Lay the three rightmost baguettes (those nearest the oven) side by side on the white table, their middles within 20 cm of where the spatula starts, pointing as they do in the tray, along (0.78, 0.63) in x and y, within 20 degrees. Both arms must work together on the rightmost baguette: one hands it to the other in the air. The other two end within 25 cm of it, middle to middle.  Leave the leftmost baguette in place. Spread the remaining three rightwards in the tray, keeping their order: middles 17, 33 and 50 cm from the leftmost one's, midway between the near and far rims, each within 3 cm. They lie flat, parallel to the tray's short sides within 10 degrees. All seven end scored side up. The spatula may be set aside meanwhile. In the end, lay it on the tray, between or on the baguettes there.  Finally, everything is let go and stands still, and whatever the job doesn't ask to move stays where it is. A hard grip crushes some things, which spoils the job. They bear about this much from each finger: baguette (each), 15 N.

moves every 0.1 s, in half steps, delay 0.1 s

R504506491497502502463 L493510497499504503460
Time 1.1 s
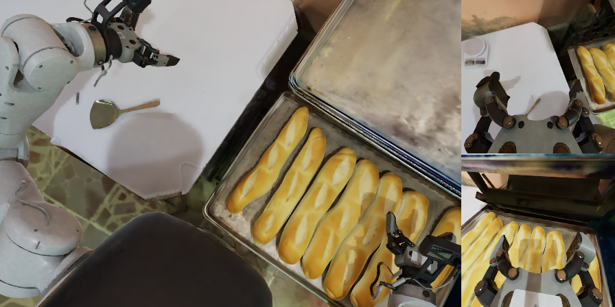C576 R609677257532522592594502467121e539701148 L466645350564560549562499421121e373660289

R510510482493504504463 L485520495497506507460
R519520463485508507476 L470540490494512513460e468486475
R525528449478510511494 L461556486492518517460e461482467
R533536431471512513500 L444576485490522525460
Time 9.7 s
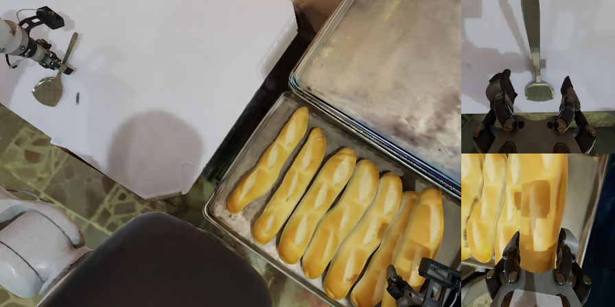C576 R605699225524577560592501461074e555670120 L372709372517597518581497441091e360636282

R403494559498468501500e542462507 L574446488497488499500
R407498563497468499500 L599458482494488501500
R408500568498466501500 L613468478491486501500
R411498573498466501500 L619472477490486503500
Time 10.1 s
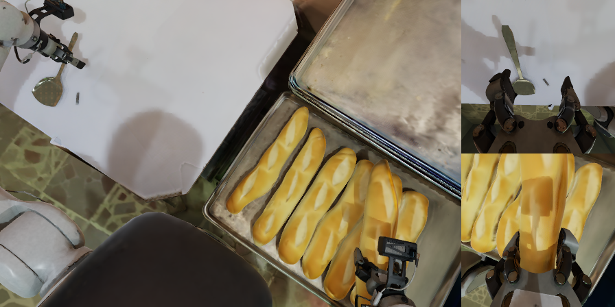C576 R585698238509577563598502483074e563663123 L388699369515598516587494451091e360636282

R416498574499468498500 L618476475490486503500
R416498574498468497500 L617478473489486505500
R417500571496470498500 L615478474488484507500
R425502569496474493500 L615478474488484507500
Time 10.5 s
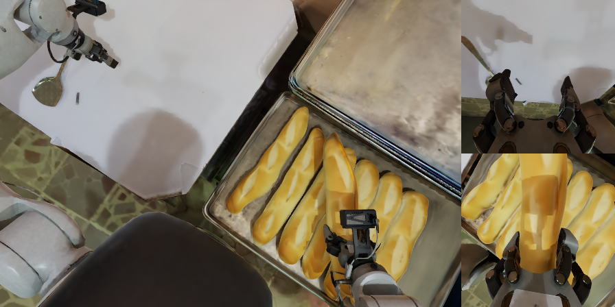C576 R567697255494576565600504504074e579644136 L413693365512599510593492464091e367622289

R427506568496478493500 L615480474490486506500
R418510569495484496500 L616478476490484506500
R417510571495488496500e506424648 L619478477489484505500
R413508572496490498500 L620478478490484503500
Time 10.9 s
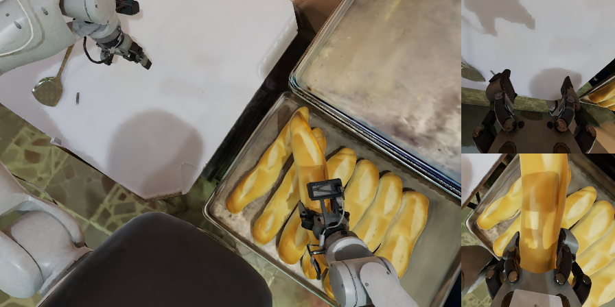C576 R551696270488577563599502516074e587617162 L437688359508600503597493478091e382609298

R415506575499494498500 L619478477490484503500e601458528
R413506576 L619476477490484503500e608462523
R410506576 L615476482491482505500
R411504577 L619478479490482503500
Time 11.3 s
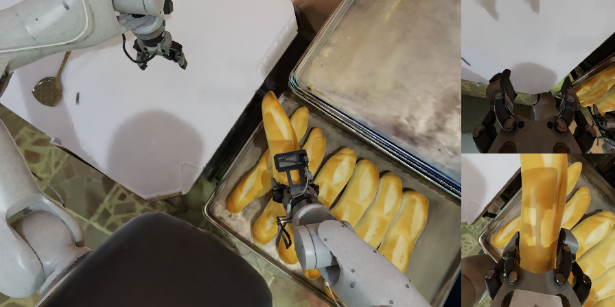C576 R535697285488577562598502518074e584610188 L461683354506600496599494492091e403601303

R412502579 L621478476489484505500
R413502581500500500500 L607482480490486503500e613488497
R413502581500504500500 L591486484494486501500e603488489
R413502581500504500500 L557490494498490504500
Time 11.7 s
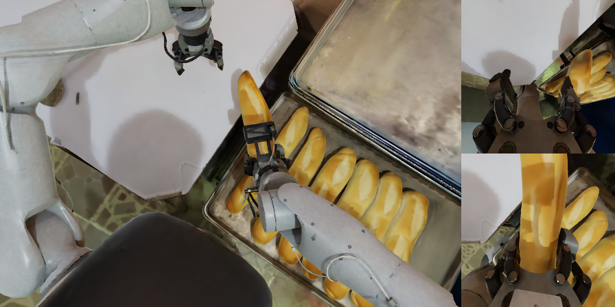C576 R519697301489578562599501516074e575611210 L485678349505599489600495505091e423600304

R413502583500504500500 L537494496498494504500
R418502580500506500500 L518500499
R421502574501506502500 L507502500
R431502560 Le518484487
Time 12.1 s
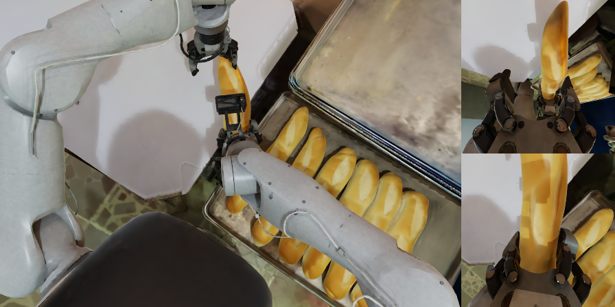C576 R503697317492577563599501512074e561615227 L491677348504599488600497509091e433599303

R444504550498502501500 Le521480485
R462502535 L496498505
R472500524500502500500e459492518 L498500504
R487502513e475490508
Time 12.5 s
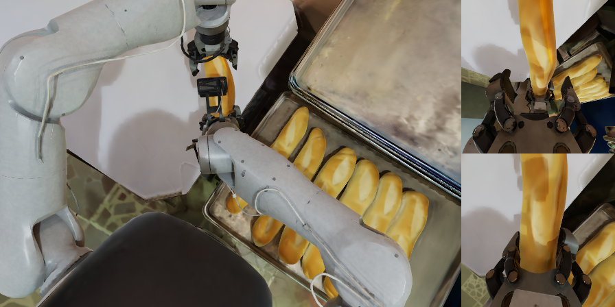C576 R493697326492578562600502510074e551617235 L491677348504599488600497509091e435597301

R498498508 Le511490491
R502500503 Le511490491
L499498503
hold
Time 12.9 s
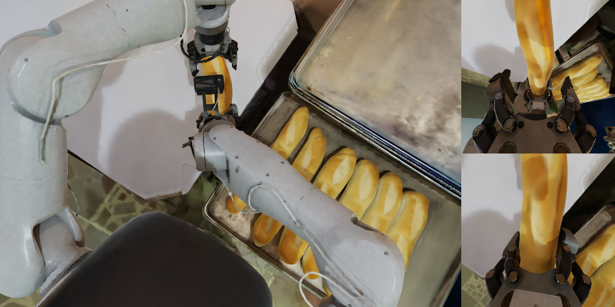C576 R493697327493578562600501510074e548616236 L491677348504599487600498509091e436597301

hold
hold
hold
hold
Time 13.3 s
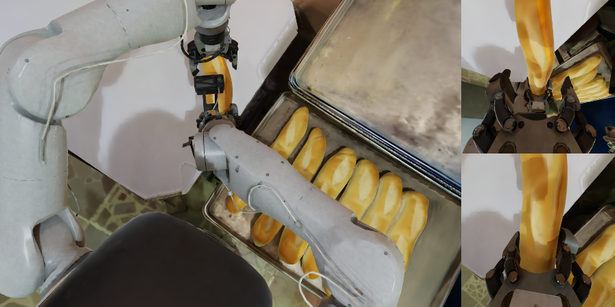C576 R493697327493578563600501510074e548616236 L491677348504599487600497509091e436596300

hold
L501506495
L502514492
L504530479
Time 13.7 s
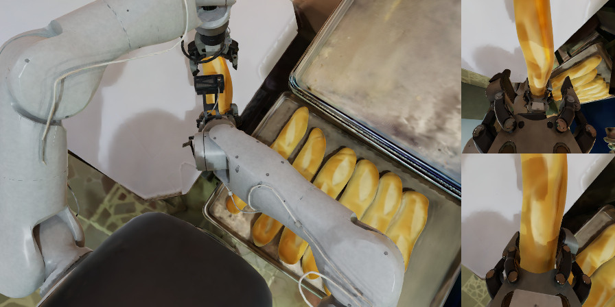C576 R493697327493578563600501510074e548616236 L492678348504599488600497509091e436596300

L507542473499500498500
L505550466e505496497
L503554470e513496494
L496552482
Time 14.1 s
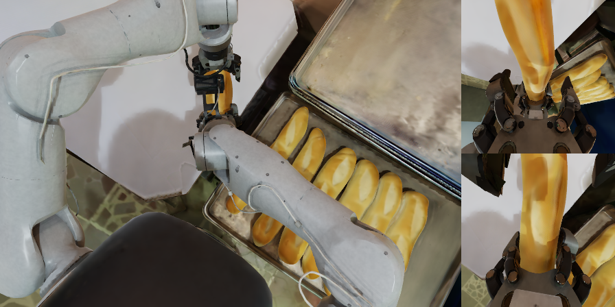C576 R493697327493578563600501510074e548616236 L493686343505599488600496509091e436596301

L498550485
L498544485
L498538489e513506499
L499526494e519500493
